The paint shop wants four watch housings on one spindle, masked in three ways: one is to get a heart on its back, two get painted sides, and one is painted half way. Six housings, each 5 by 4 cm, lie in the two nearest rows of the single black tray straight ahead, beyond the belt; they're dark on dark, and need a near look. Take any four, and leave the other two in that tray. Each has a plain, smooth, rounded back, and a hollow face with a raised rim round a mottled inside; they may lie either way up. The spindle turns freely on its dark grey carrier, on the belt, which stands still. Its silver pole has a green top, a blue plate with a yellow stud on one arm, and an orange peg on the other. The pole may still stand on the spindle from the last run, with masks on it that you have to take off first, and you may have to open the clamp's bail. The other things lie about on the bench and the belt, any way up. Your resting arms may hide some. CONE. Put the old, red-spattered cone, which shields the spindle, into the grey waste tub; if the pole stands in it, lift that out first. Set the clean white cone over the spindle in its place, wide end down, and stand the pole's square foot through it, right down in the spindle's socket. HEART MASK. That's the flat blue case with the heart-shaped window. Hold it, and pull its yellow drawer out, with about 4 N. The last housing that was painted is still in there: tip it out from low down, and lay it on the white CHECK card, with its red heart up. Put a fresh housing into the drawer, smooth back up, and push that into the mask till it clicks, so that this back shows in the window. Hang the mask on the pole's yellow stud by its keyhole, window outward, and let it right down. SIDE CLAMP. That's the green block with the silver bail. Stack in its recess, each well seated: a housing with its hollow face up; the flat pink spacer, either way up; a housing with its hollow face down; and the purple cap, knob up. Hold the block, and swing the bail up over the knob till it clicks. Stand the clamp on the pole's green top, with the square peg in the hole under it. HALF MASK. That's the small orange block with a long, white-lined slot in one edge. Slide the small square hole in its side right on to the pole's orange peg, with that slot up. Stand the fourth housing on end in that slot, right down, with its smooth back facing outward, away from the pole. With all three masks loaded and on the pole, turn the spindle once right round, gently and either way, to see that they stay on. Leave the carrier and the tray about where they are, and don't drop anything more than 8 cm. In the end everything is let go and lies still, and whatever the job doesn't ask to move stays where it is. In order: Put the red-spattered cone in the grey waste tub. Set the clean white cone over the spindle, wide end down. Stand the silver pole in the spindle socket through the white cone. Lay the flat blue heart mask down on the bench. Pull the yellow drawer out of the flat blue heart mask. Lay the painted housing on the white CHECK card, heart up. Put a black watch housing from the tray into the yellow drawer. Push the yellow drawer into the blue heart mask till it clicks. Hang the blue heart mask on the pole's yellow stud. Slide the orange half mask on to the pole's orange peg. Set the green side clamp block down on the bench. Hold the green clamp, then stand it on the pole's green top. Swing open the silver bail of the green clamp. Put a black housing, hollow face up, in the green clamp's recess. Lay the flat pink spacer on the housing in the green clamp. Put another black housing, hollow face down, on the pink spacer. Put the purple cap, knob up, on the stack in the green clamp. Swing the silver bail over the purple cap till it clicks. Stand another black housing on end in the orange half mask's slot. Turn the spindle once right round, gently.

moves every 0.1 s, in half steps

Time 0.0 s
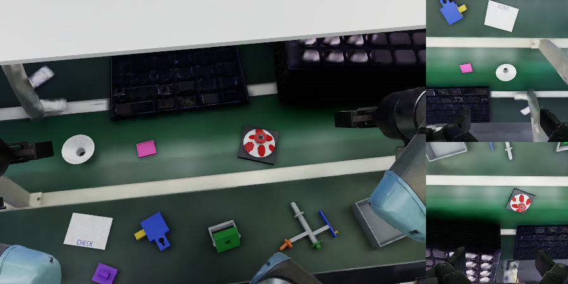C565 R571650337494587549401499489087 L412653319494588547401500488088

R498524504496498499500
R486588514488490498500
R467672520478480495500
R442734511471474492500
R427748488469472488500
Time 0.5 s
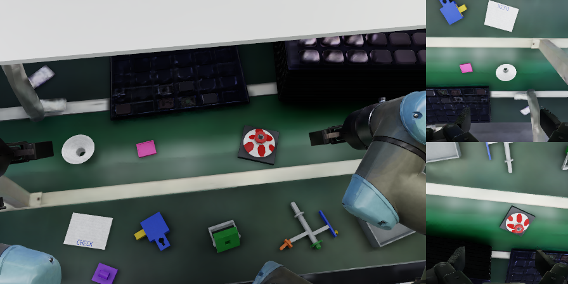C565 R564681340492593536403501477087 L412653319494588547401500488088

R425720470473474488500
R448650469481482489500
R474570483491492495500
R495516495
hold
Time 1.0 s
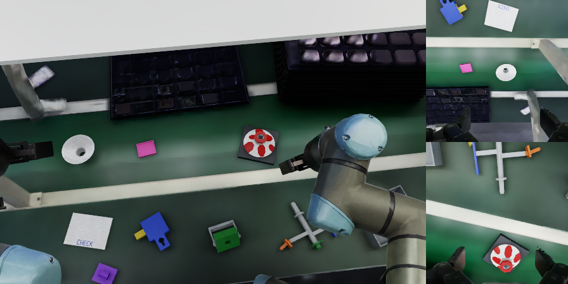C565 R556706335494597524406503467087 L412653319494588547401500488088

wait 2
R497500506
R495504524496496499500
R490512549492492499500
R483526572486488498500
R472542589484486496500
R463558602483484494500
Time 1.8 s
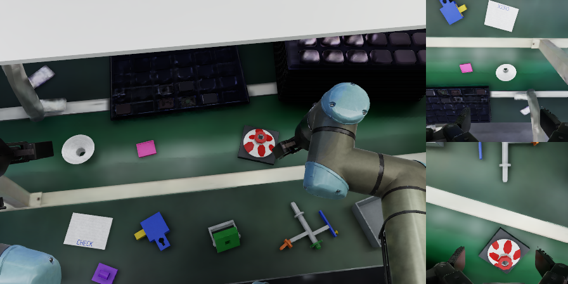C565 R552712349494599516408501460087 L412653319494588547401500488088

R452576607483482494500
R442590603481482493500
R436598592483482492500
R437596579485486492500
R448582558489488493500
